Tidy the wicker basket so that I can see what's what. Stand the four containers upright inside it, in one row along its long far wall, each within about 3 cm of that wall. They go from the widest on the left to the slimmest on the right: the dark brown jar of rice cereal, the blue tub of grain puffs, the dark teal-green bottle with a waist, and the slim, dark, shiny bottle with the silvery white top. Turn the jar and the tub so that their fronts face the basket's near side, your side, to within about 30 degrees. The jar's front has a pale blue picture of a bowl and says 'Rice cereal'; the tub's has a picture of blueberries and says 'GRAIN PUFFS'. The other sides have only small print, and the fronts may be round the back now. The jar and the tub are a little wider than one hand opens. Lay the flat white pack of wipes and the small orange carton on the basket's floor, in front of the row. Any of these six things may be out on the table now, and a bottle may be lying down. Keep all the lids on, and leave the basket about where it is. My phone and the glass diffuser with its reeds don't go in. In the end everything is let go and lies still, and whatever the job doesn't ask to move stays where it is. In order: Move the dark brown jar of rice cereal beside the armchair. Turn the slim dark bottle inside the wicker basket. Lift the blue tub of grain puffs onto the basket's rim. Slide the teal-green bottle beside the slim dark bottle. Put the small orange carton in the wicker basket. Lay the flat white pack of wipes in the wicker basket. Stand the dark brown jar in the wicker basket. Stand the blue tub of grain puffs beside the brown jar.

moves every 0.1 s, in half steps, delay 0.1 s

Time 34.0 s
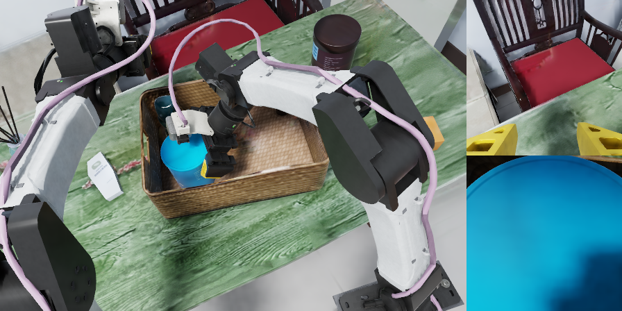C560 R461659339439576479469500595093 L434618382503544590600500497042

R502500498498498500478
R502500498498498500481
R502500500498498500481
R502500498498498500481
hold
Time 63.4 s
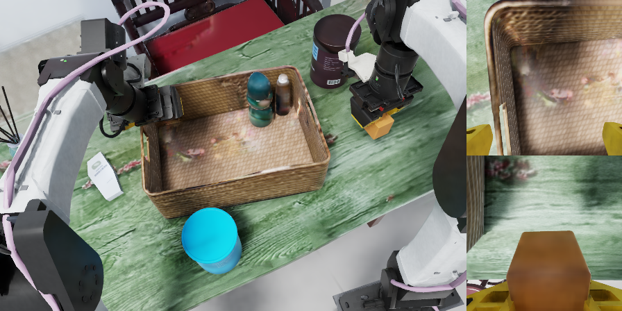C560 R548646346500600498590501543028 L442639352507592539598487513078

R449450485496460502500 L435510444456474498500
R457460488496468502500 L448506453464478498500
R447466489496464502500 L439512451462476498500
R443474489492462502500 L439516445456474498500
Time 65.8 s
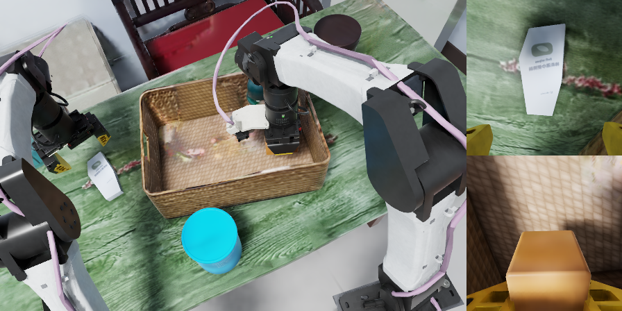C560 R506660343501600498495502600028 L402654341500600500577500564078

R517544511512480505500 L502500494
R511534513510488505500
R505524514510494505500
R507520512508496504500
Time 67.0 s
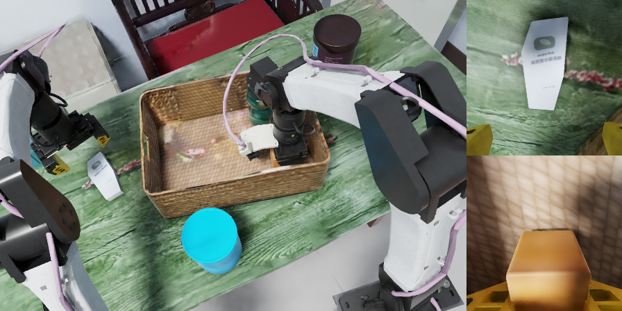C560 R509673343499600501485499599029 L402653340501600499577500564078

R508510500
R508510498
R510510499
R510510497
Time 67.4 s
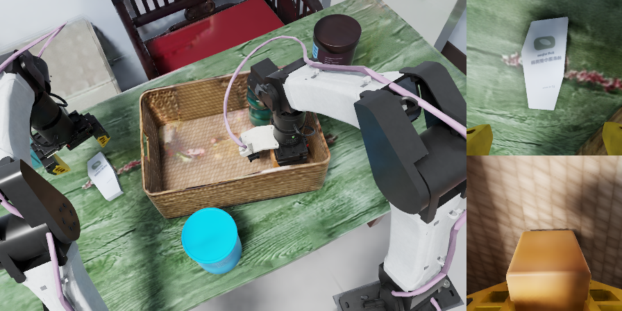C560 R509673343499600501485498599029 L402653340501600499577500564078

R508508496
R504506498
hold
hold
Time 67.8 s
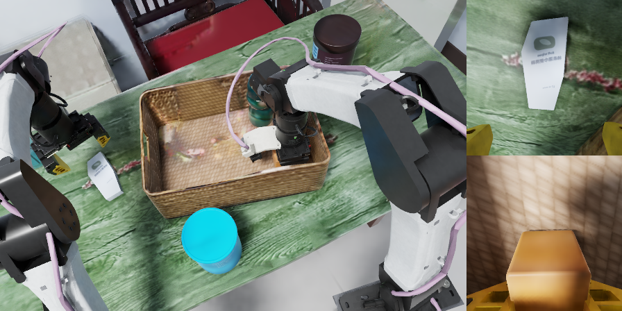C560 R510674343499600501485499599029 L402653340501600499577500564078

hold
hold
hold
R500500498498500500527 L500500500500502500491
R500500498498500500527 L500500500500502500491
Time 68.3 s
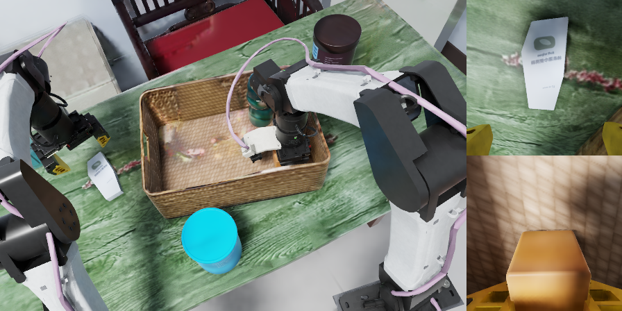C560 R510674343499600500485499599033 L402653340501600499577500564076

R498500498498500500516 L500500500500502500495
hold
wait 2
R504470492496502496500
R511442483492504494500
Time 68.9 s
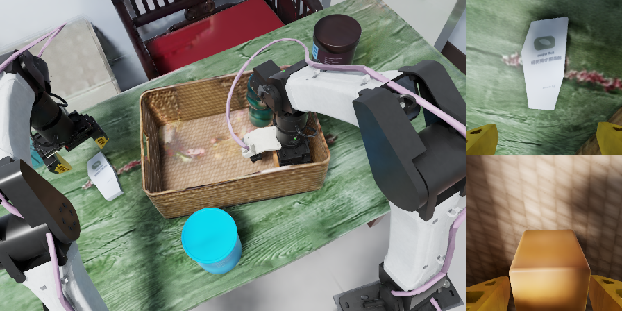C560 R510674342499600500485500599054 L402653340501600499577500564070

R504420496500516496500
R500408508508526498500
R495412520518538501500
R493420526524546503500
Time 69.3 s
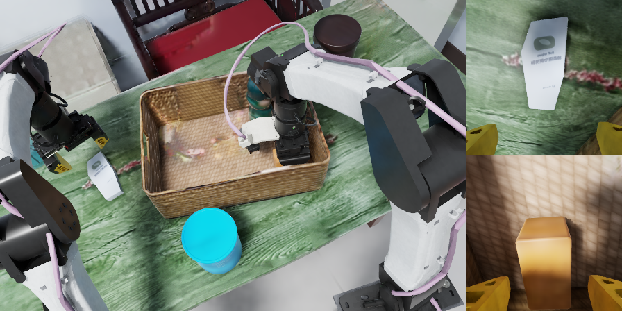C560 R510666344500600499491501600054 L402653340501600499577500564070

R495436528528548503500 L493528510504500502500
R492444532528546503500 L489556521508502504500
R490452532526538503500 L487562525510502505500
R488452533528538503500 L487562527512502505500
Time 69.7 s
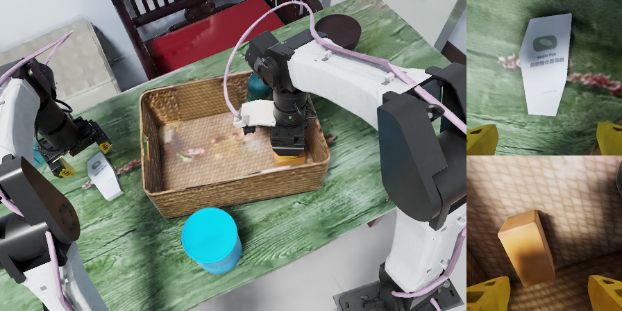C560 R509659347500600507513493599054 L402659339501600497577501563070

R488454531528536505500 L487560523512500505500
R488454531530534506500 L489560515508500502500
R489454527528526505500 L491542516506500502500
R488452529528526505500 L491534516506500502500
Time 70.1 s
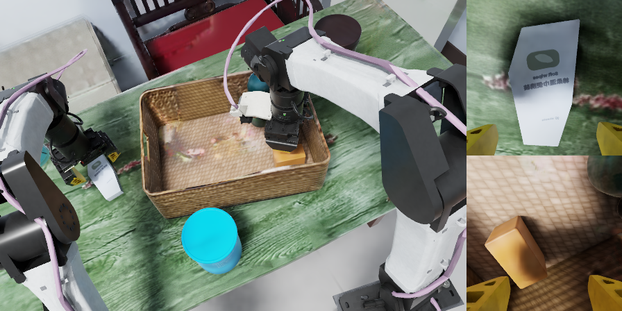C560 R509657350501599514528487595054 L402669340501600499578500563070

R488454529528528507500 L491536512
R488454531528528507500 L496542502
R488454529528526507500 L496538502
R489454525526520507500 L496532504
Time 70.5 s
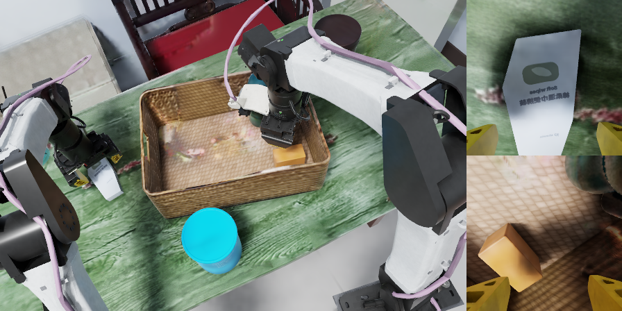C560 R508656351502598518538482591054 L402672341500600501578500563070

R489454525526518507500 L496530502498498500500
R489452525526518507500 L498532498
R489452525526518507500 L498534494494498498500
R489452525526518507500 L500538492492498498500
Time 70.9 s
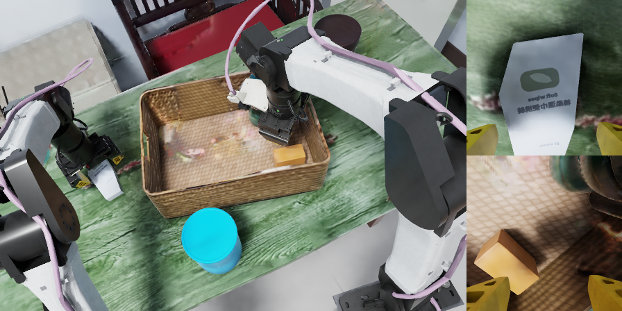C560 R508655353503597523546478586054 L402674341499600501578499563070

R489454523524514507500 L498532494494498498500
R491456522522510505500 L498532494494498498500
R491458520520506505500 L498530494494498498500
R489460517518504505500 L498528496
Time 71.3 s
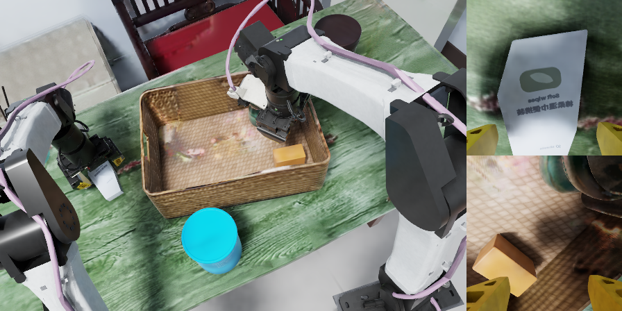C560 R508654354504597525551476583054 L402675340500600501578500563070

R489460515518504505500 L498528496
R489460515518504505500 L498524496
R491466514516502505500 L498514498
R495478512510502503500 L496504500
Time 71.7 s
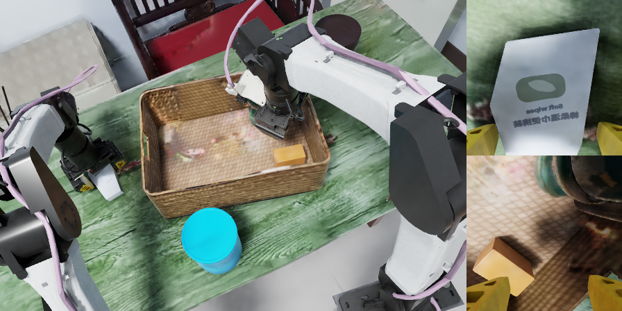C560 R507651355503595530552473581054 L402679340501600498578500563070

R498492508
R500502502
R500506500
R500508498
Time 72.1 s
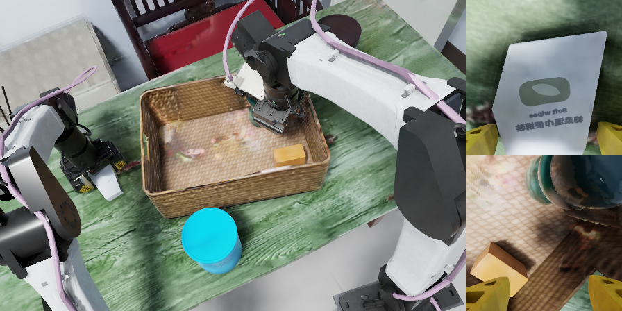C560 R507648356503594534553470579054 L402679340501600498578500563070

R500508498
R500508498
R500508498
R500508498
R500508498
R500508498
R500508498 L500498500500500500468
R500508498 L500498500500500500468
R500506498 L500498502500500500484
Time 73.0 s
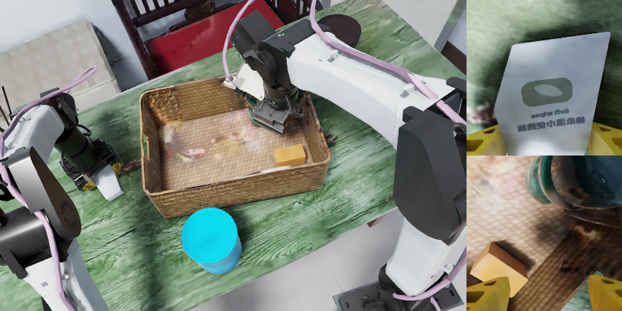C560 R507648356503594533553470579054 L402679340501600498578500563051

R500504498 L500498502500500500490
L500498502500500500490
L500498504502500500490
L500498504
hold
L507470490496506498490
L513444481492510496490
L515436477490512495490
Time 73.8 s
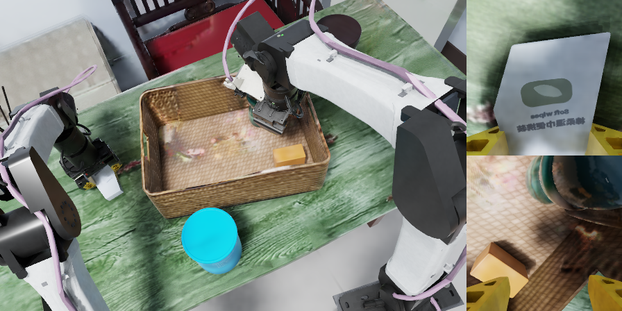C560 R507648356503594533553471579054 L402679340501600499578500563048

R508492508506510502500 L527422477494522496490
R517480519510520507500 L537410480498532496490
R521472527514528507500 L541400486502538498490
R528460538520536509500 L546384494508544498490
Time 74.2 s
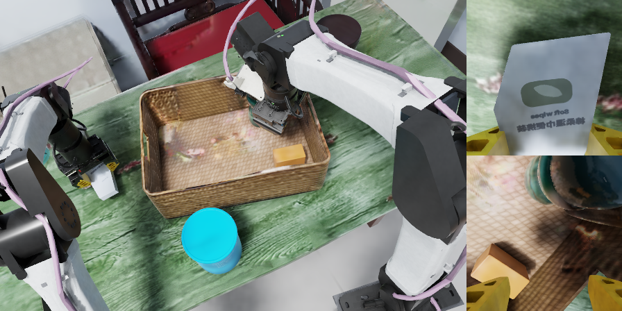C560 R507648356503594533556471578054 L403671337503600494582502557048

R533450548523542511500 L554380499510550501490
R531448548523538511500 L548400495508544498490
R529440552527542511500 L552406493508546498490
R529440552531546512500 L557408491508548498490
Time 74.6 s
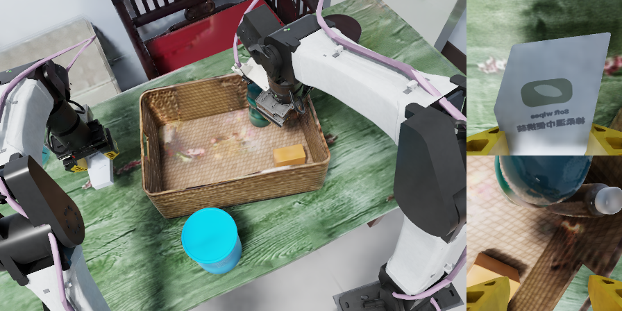C560 R510646360506592538568469566054 L408658339501600497592500539048

R526446543527538511500 L549424491506538498490
R530448546527542511500 L556418495508542500490
R531446548529548514500 L560414495510546501490
R531444554533554514500 L570412496512552503490
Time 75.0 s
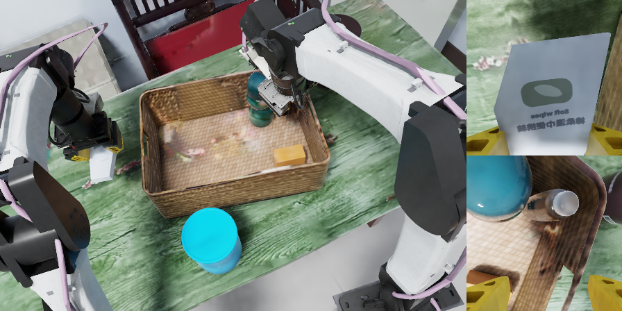C560 R513643365510590543579466551054 L414650339500600498598500522048

R531448554535556514500 L578410496514556503490
R529458552535558514500 L582418496514558505490
R529466550533560514500 L582426500512558505490
R529470548533560514500 L582440500512556505490
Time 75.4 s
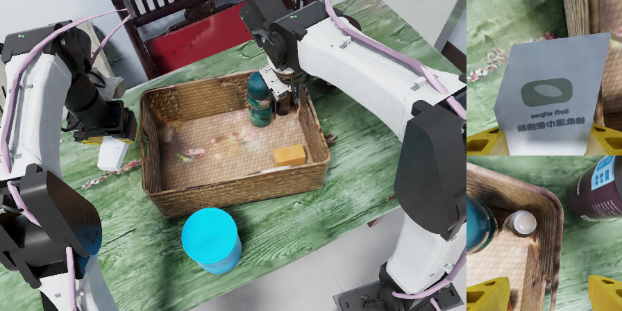C560 R515639370516585551590466527054 L426641341500600503600501496048

R527470548535560514500 L584448503510556505490
R528472546535560512500 L584462503508556506490
R526472543533558512500 L586466507508556506490
R524474543533558512500 L588482509506558506490
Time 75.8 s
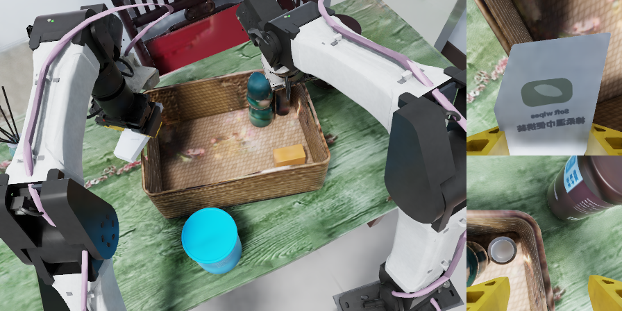C560 R517639374526580554595470500054 L439636343499600506595503470048

R524476539533556512500 L587498513502558506490
R528478538533558512500 L581518518500558506490
R530480536532558510500 L577534524498558506490
R530480536532558510500 L567544522498560506490
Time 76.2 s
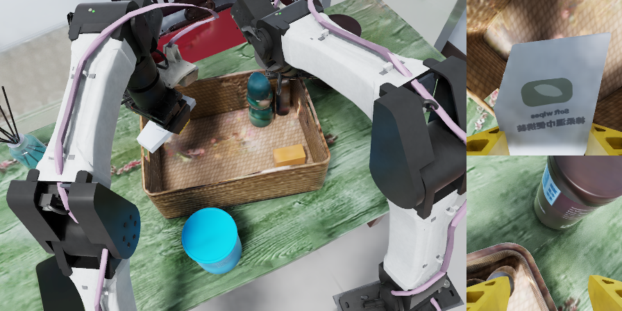C560 R519640379535575556593477473054 L452636345499600509583506445048

R532480534530556508500 L563546525500560504490
R535482528530556506500 L551548519502562504490
R537482526528556505500 L541554512502562502490
R537484524528556503500 L528564496500562502490
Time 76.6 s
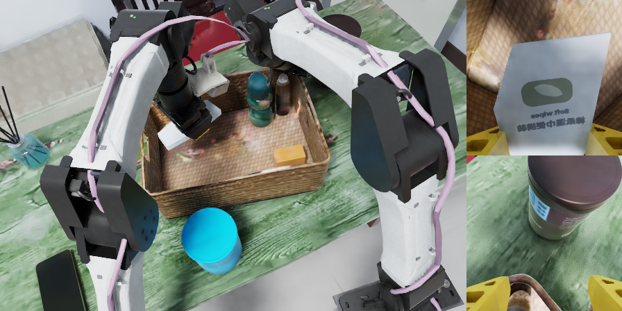C560 R520640384544572554585486449054 L461644348498600507565506424048

R537484524526556501500 L519564487502562502490
R535486528524550501500 L511556479506560500490
R530486534524544501500 L509538478510560497490
R531486522518532497500 L507530478514554495490
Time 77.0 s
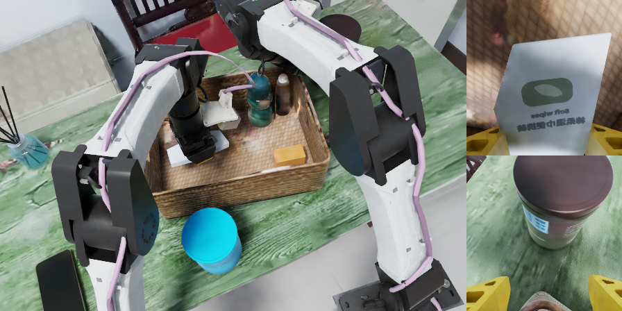C560 R520641389552569551572497431054 L461660343497600498542499409048

R532482510512522495500 L505530480512548495490
R532480500506516492500 L505526482510538495490
R530478502506512492500 L506524492510528495490
R528478503506510492500 L510516497508518494490
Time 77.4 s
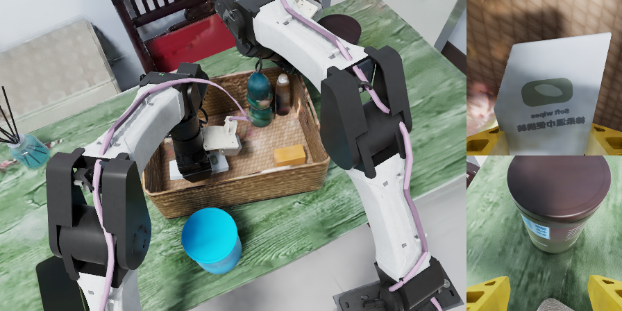C560 R520642391555568549566501425054 L460669338497600498524498403048

R528482503505508490500 L510510499508512494490
R524484505504506492500 L510506497508508494490
R514488503502504494500 L510504495506506494490
R506496500 L508500492504506494490
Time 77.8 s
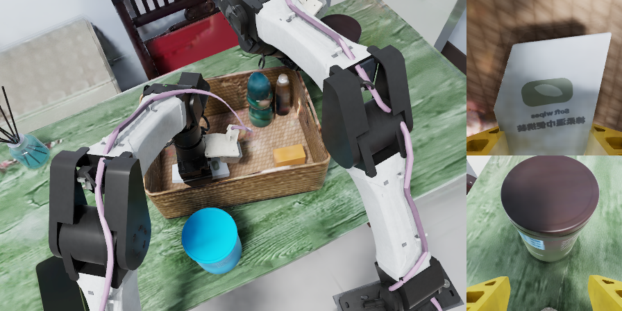C560 R523640391559565548563500423054 L460674338497600499520500402048

L510498493502506494490
L509500488500506496490
L509504486498504496490
L509508482498504496490
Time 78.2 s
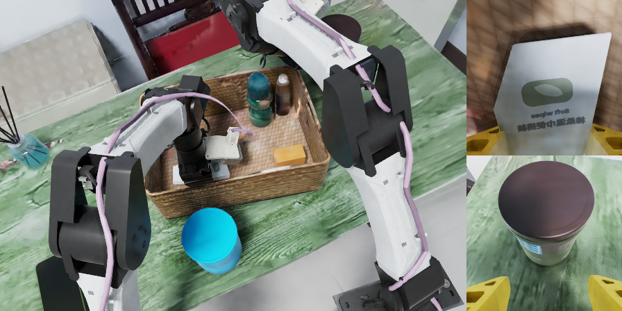C560 R524639391560564548563500422054 L460675338497600500519501402048

L509506484498504496490
L509504484498504496490
L509500488
L509498488498504496490
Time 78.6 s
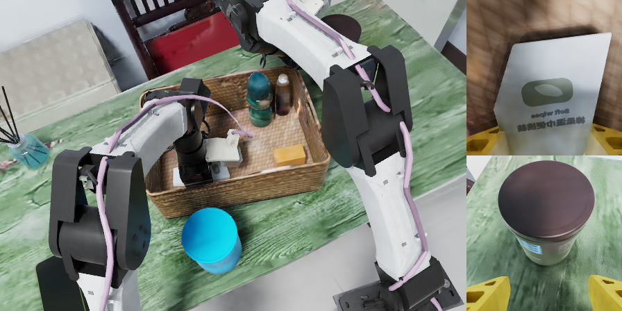C560 R524639391560564548563500422054 L460677337497600500519500402048

L509498486498504496490
L509498486498504496490
L509498488
L507496488
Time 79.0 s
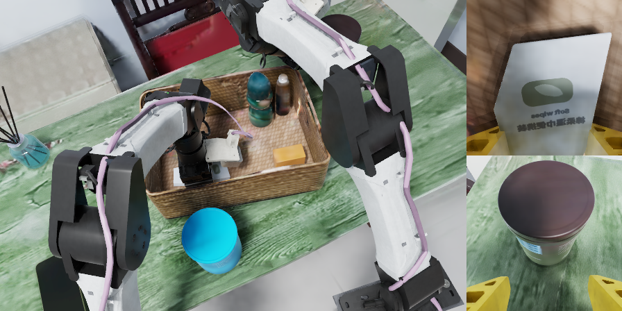C560 R524639391560564548563500422054 L460677337497600500519501402048

L505496490
L504496492
L504498494
L502498496
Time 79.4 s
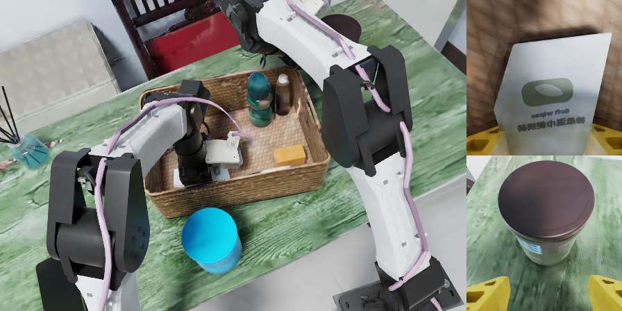C560 R524639391560564548563500422054 L460677336498600500518500402048

L502498496
hold
hold
hold
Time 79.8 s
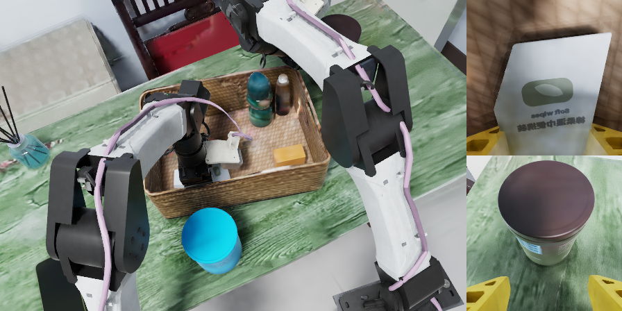C560 R524639391560564548563500422054 L460677336499600499518500402048

hold
hold
hold
R498500500500500502539 L498498502500500500526
R498500500500500502539 L498498502500500500526
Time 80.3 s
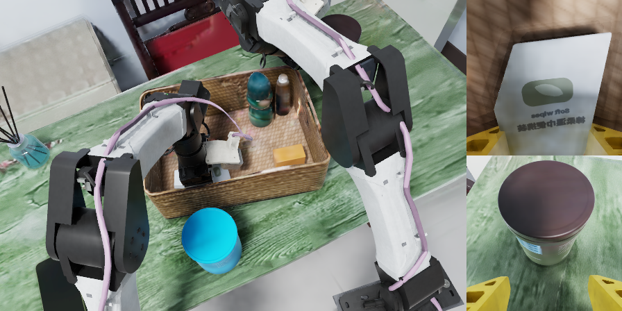C560 R524639391560564548563500422063 L460677336499600499518499402052

R498500502500500502521 L498498504502500500517
L500498506
L498498506
L498498508
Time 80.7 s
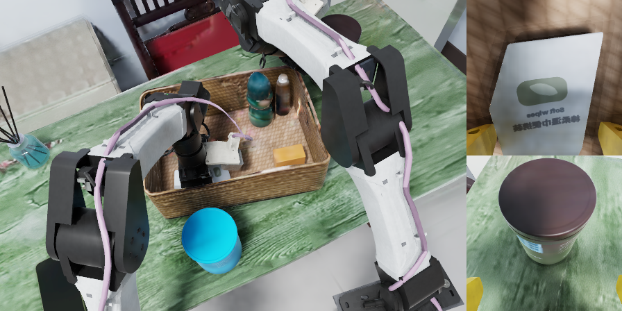C560 R524640392560564548563500422093 L460677335500600498518498402072

R513516519504498500500 L498482500500500502500
R526536537506498502500 L498466492496500502500
R537554550508496502500 L499452486494500502500
R543552550506498502500 L497426490492500496500
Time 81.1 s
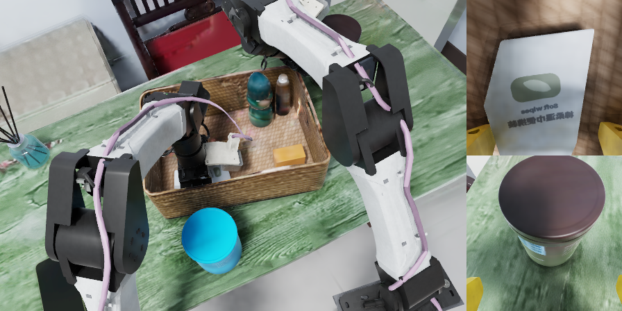C560 R525643394559564548563500423093 L460675334499600496518496402072

R540548546506498502500 L496408492491500489500
R532540540506498500500 L498404492487500483500
R521536527 L495428488487500487500
R517530519 L487444489489498485500
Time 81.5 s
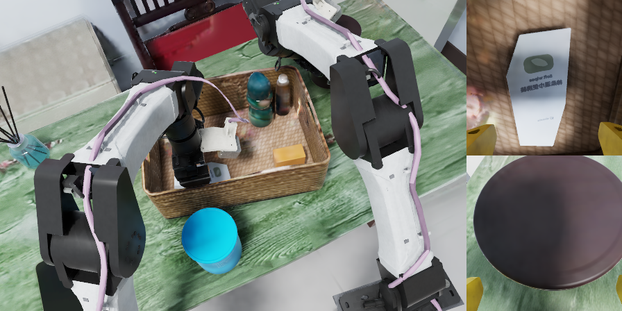C560 R532650400559564549563502422093 L461663335504600495517494402072

R513522515 L484458493489498485500
R513518511500498500500 L486460503493498486500
R516516509 L487466509497498486500
R516518507 L492480506495498488500
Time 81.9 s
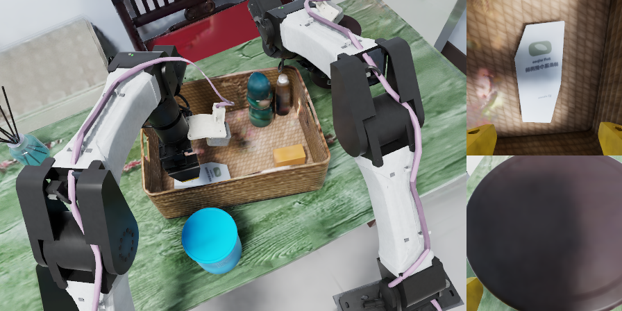C560 R534653402559564550564502423093 L458655336510599494519492402072

R514518505 L494490502493500490500
R512518505 L494492506492500492500
R510516505 L494500506492500492500
R514518505498502500500 L496510504492500494500
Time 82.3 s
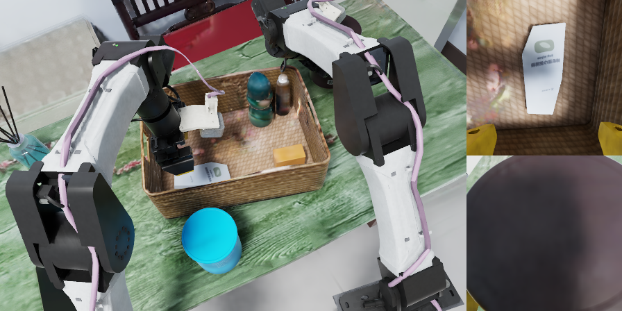C560 R535653402559564550564502423093 L457650337515599495519492402072

R520520507 L496518500490500495500
R520520507 L498520500492500498500
R516512505 L500520502492500498500
R508506504 L498520504492500498500
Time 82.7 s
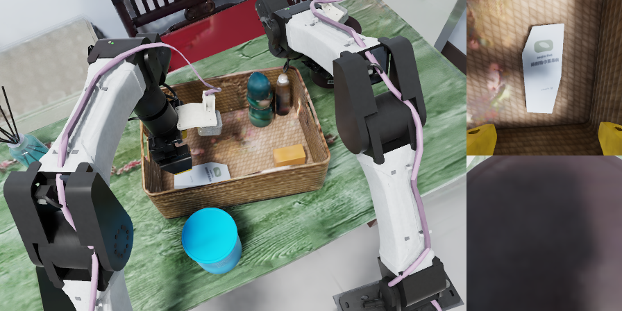C560 R537655403559564549563501422093 L457649336516599494519491402072

R504506502 L498520504492500498500
R504506502 L498518504
R504506502 L498508500
R504506502
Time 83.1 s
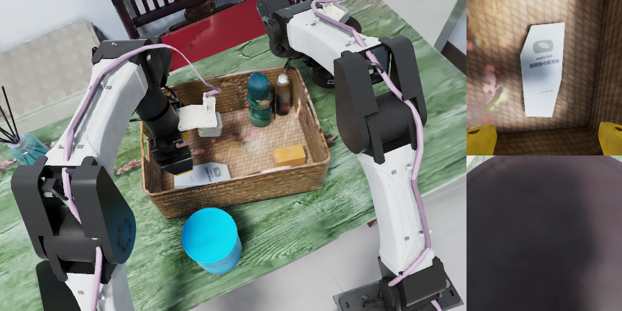C560 R537655403559564549563501422093 L457652337517598491519487403072

R504504500 L500496502
hold
hold
hold
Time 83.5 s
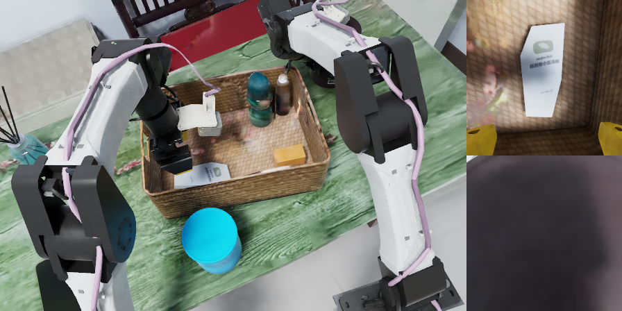C560 R538656403559564549563501422093 L457651337517598491519487403072

hold
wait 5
R500498500498500500478
R500498500498500500478
R500496500498500498479
